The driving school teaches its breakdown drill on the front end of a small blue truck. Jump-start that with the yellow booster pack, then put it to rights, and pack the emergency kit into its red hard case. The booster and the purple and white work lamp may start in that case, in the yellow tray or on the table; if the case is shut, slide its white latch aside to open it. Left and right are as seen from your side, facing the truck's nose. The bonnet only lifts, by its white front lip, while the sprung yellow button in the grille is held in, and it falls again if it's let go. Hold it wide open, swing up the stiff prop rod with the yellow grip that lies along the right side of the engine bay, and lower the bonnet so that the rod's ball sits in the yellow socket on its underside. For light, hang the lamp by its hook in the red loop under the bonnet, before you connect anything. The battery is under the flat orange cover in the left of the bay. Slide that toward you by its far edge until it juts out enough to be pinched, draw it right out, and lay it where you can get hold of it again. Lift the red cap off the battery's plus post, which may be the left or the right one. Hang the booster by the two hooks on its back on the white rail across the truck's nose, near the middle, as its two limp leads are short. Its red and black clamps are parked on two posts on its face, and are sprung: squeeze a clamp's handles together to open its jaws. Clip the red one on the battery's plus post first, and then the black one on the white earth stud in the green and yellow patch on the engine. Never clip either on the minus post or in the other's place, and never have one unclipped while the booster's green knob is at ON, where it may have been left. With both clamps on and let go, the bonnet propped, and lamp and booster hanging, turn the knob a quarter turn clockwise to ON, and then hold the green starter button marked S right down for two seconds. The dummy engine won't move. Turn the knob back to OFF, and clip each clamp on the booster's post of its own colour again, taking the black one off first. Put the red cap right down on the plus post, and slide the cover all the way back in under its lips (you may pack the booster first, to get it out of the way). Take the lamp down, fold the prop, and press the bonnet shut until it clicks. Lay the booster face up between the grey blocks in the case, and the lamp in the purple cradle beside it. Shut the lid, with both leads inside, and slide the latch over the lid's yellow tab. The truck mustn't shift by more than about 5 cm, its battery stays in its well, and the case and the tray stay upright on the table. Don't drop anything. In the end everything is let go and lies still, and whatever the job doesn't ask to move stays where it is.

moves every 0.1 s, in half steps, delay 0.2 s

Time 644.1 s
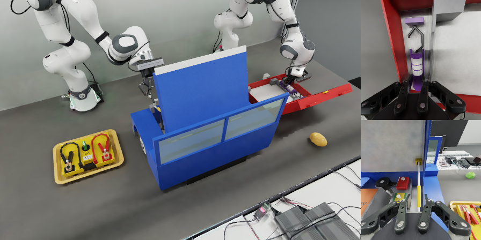C545 R473693473531566431409500459042e355598550 L680761590503597525409513460029e606612611

hold
hold
hold
hold
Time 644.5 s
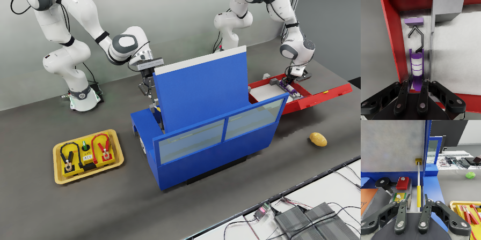C545 R473693473531566431409500459042e355598550 L680761590502597524409512460029e606612612

L504502500
hold
hold
hold
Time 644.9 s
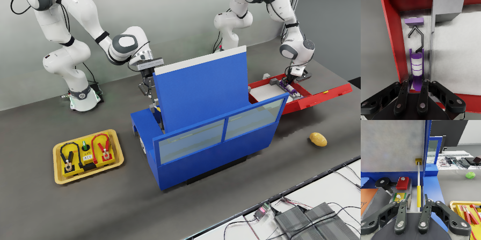C545 R473693473531566431409500459042e355598550 L680761590503597524409512460029e606611612

L502486500
L502470500
L500442500
L496418500
L483404489
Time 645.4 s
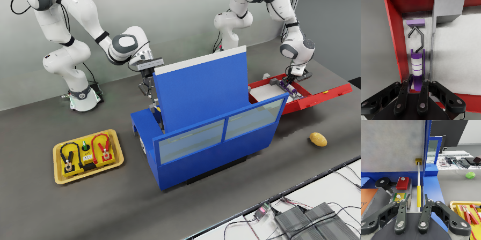C545 R473693473531566431409500459042e355598550 L681760590504597523409513460029e606610613

L472398478496496500490
L455414459492492499490
L442430446488488497490
L436444442488488497490
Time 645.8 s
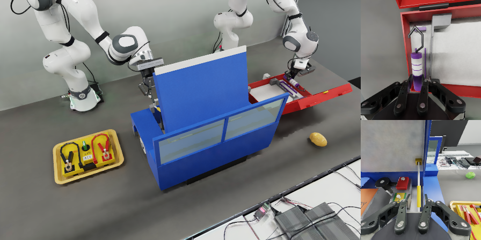C545 R473693473531566431409500459042e355598550 L681747588504597523409513460029e604605623

L434452440488488495490
L434454440487486493490
L434454438485486493490
L449462451488490495490
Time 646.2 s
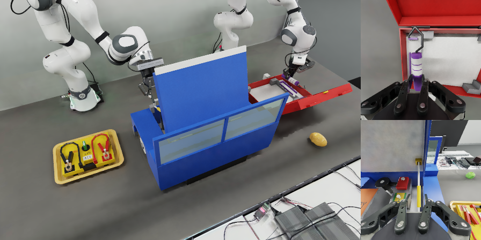C545 R473693473531566431409500459042e355598550 L672739579506599516412513453029e601600634

L449460451486492495490
L446458449485490493490
L438454442483488491490
L449462451485492493490
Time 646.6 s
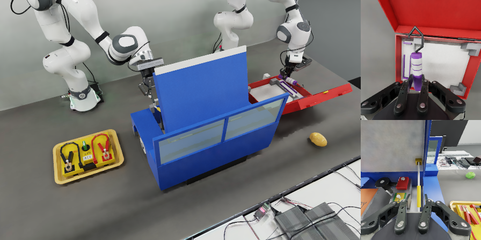C545 R473693473531566431409500459042e355598550 L664734572508599510416512448029e601598642

L443460452485492493490
L441458454483492493490
L434454448481492491490
L445462460485494493490
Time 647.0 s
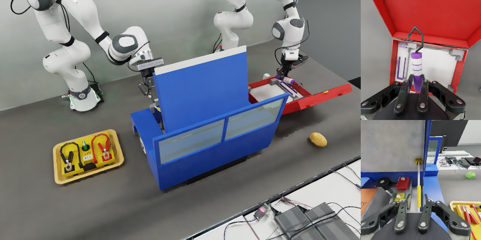C545 R473693473531566431409500459042e355598550 L656729565511599503419511443029e600597649

L441460462485494493490
L439458462485494493490
L431454459483494491490
L446462468485496493490
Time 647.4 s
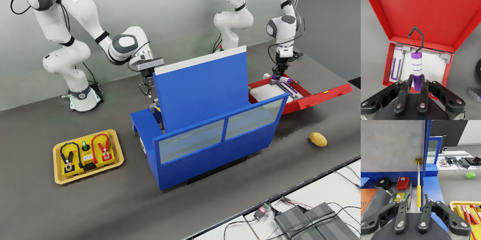C545 R473693473531566431409500459042e355598550 L647724558515599495421509440029e600597656

L444462470485496493490
L440460472483496491490
L432456469483496489490
L446464476487498491490
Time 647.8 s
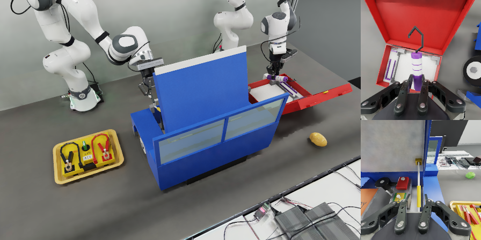C545 R473693473531566431409500459042e355598550 L637718552518598487422506438028e599597661

L444462478485498491490
L444462478483498491490
L436458476481498489490
L451466483487500491490
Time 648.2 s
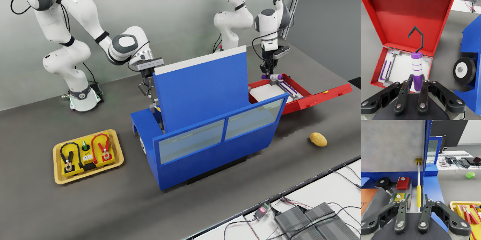C545 R473693473531566431409500459042e355598550 L627713548522595479422504437028e597597666

L447464484487500491490
L445464482485502489490
L434460478483502487490
L449468483485502491490
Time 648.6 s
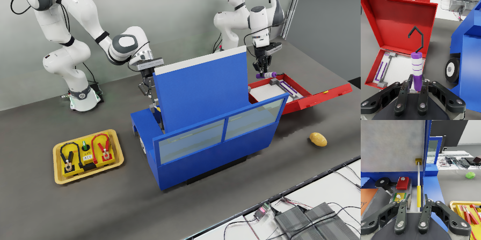C545 R473693473531566431409500459042e355598550 L616708544525593472422502438028e595598670

L447468484485502491490
L445466482483504489490
L434462478483506487490
L447468484487504489490
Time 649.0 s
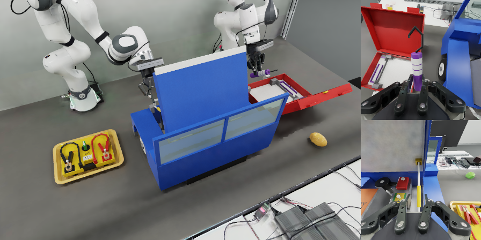C545 R473693473531566431409500459042e355598550 L606703541528589463420500440028e593598674

L445468484485506491490
L441468480483506489490
L432464478481508489490
L447472482485506491490
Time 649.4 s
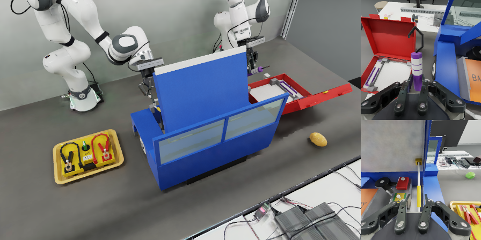C545 R473693473531566431409500459042e355598550 L595699539530584455418499443028e591599676

L443472480485508491490
L438470476483510489490
L428466473481512489490
L442472476485510491490
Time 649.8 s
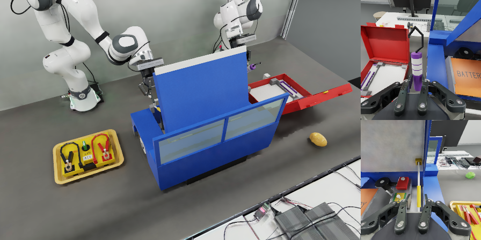C545 R473693473531566431409500459042e355598550 L585695537531579447415498448028e588599677

L440470472485512491490
L435466464483514491490
L425462457479516489490
L439466460483512491490
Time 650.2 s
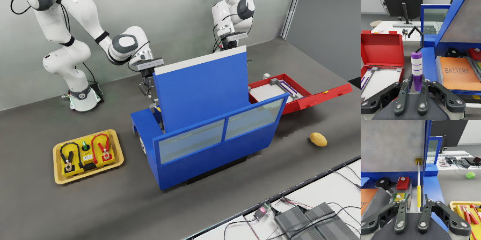C545 R473693473531566431409500459042e355598550 L574692535530573439411498455028e585599678

L433470456483512493490
L426470449483516493490
L416470442482518493490
L428480447486514495490
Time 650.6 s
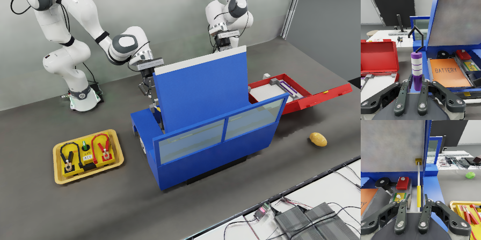C545 R473693473531566431409500459042e355598550 L565688532528566430407499462028e582600678

L422486439486516497490
L415490432486520499490
L405490424486522499490
L419496431490518503490
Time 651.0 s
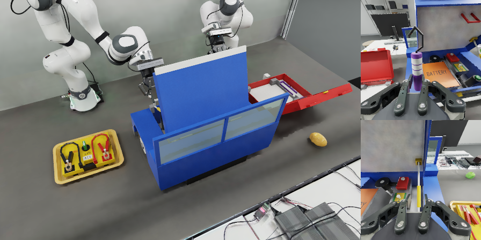C545 R473693473531566431409500459042e355598550 L555684529524556421404501471028e578600677

L415498426490518503490
L410496420488522503490
L400494413484524503490
L415498424490518507490
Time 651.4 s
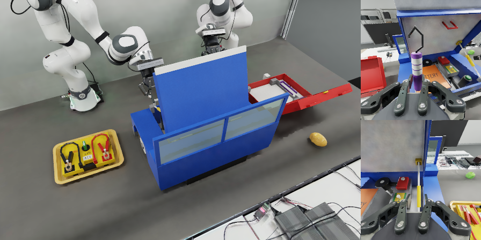C545 R473693473531566431409500459042e355598550 L546682524518548414402502481028e576599672

L414500418488518507490
L414500412486520507490
L405498402482522507490
L416502415489518509490
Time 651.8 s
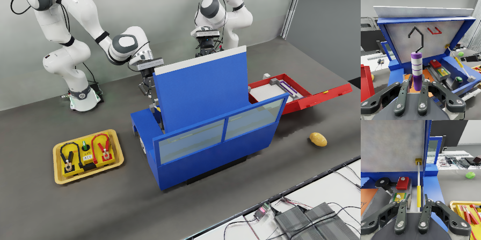C545 R473693473531566431409500459042e355598550 L536681517508541409400503492028e575597663

L414504414489518509490
L418504413489518511490
L418504415487518511490
L421506421489516511490
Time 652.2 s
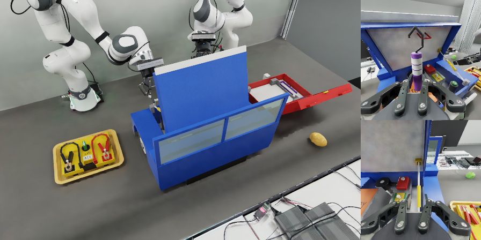C545 R473693473531566431409500459042e355598550 L528680509499533406400504502028e576597653

L427508431493512511490
L434508438495510510490
L440506444495510512490
L446504449495508512490
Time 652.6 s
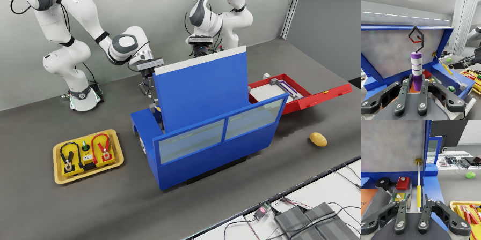C545 R473693473531566431409500459042e355598550 L522680502492527404401504509028e577598644

L451506453495506512490
L453506457497506510490
L453506457497506510490
L453506457497506510490
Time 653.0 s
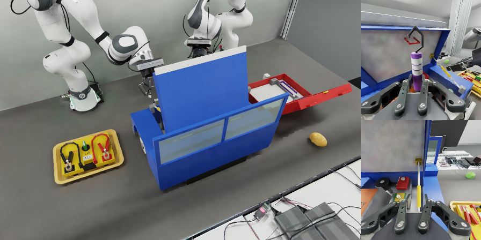C545 R473693473531566431409500459042e355598550 L519679498489524404401504513028e578598639

L457506461497506512490
L462508465499504512490
L466508468501502510490
L468508470501502510490
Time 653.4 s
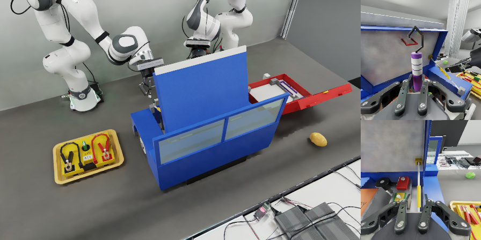C545 R473693473531566431409500459042e355598550 L517679496486523404401504515028e578599637

L468506472501502510490
L468506472501502510490
L472510476501500508490
L481516481502500506490
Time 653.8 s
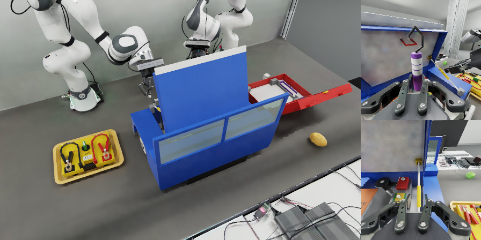C545 R473693473531566431409500459042e355598550 L516679495486522403401503515028e578599636

L489518489
L498514494
L502506500
L504498504
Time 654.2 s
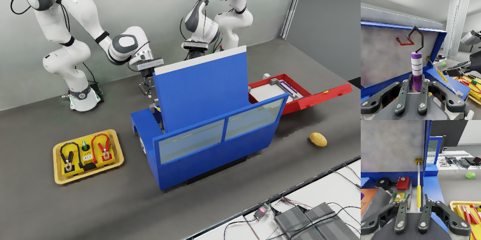C545 R473693473531566431409500459042e355598550 L512680492484522404401499516028e578600631

L504494506
L504492506
L504492506
L504492506
L504492506
L504492506
L504492506
L504494506
L504496506
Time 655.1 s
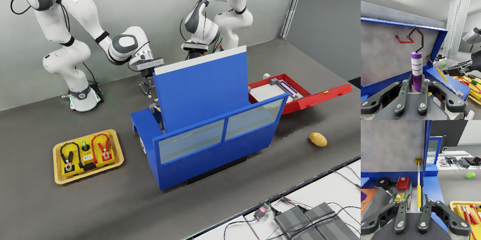C545 R473693473531566431409500459042e355598550 L512681492484522404401499516028e578601630

L504500506
L504504506
L504508506
L504506506
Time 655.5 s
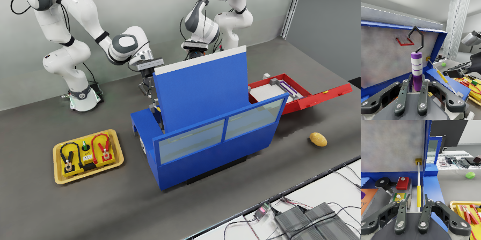C545 R473693473531566431409500459042e355598550 L512679492484521404401499516028e578601631

L502504504
hold
hold
hold
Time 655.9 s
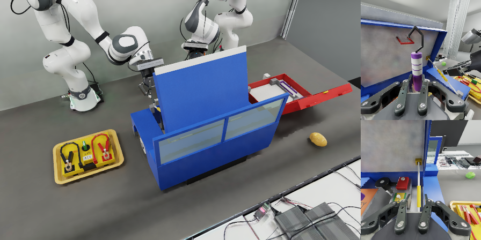C545 R473693473531566431409500459042e355598550 L512680493485522404401500516028e578600631

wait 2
L507502482
L514504465504500500490
L521506450
L522506438
L518508433
L509514429504504502490
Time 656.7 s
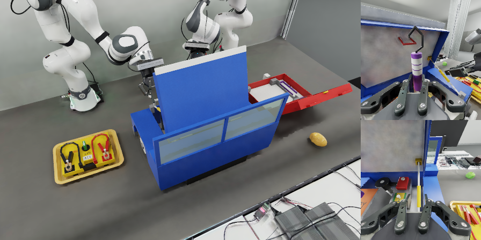C545 R473693473531566431409500459042e355598550 L515679491486522404401500515028e579600631

L502520434504504502490
L498524438504504502490
L495524448504504502490
L491524458504504502490
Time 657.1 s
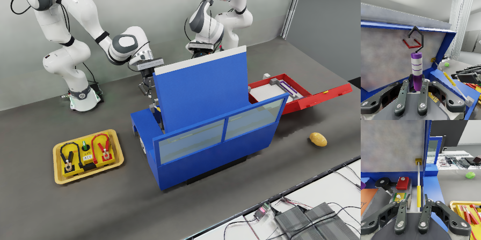C545 R473693473531566431409500459042e355598550 L519678485487522403401500514028e580601629

L490530467504504502490
L488534471
L490538471
L490540471
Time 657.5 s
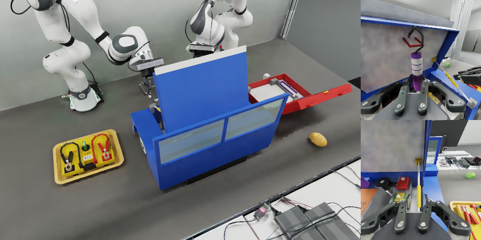C545 R473693473531566431409500459042e355598550 L519679483487523404401500514028e580602626

L490540471
L490540471
L490538473
L490532473
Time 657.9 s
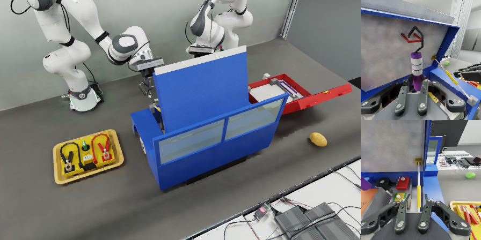C545 R473693473531566431409500459042e355598550 L519682483486524404401501515028e580603625

L488532475e513518457
L488532477
L490530477
L492530476
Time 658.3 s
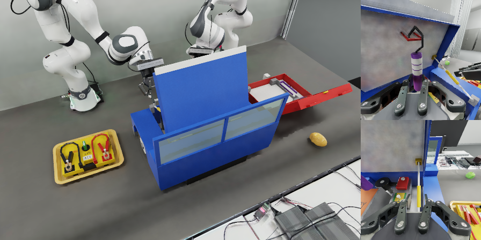C545 R473693473531566431409500459042e355598550 L519683483486524404401501515028e581603624

L492530476
L493530478
L491530483504502504490
L493528490504502504490
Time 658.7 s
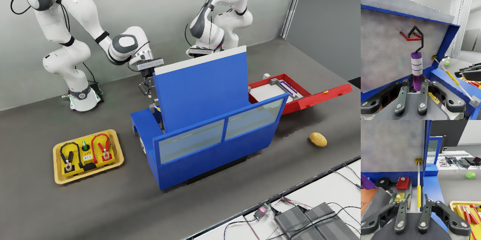C545 R473693473531566431409500459042e355598550 L519683481486523404401501515028e581604622

L494512494
L496502502
L498502506
L499502508502500500534
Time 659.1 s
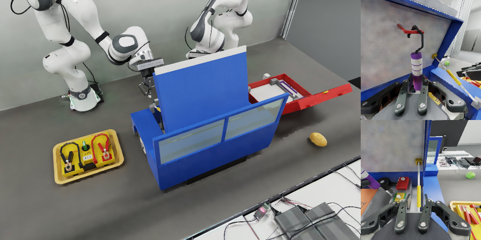C545 R473693473531566431409500459042e355598550 L518686479485523404401500515028e582606618

L499502508502500500534
L499502508502500500534
L500498506500500500526
L502494504500500500513
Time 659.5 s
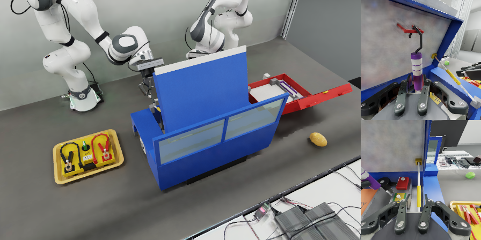C545 R473693473531566431409500459042e355598550 L518687479484524404401499516043e582606618

L504494502
L504492502
L504492502
L504492502
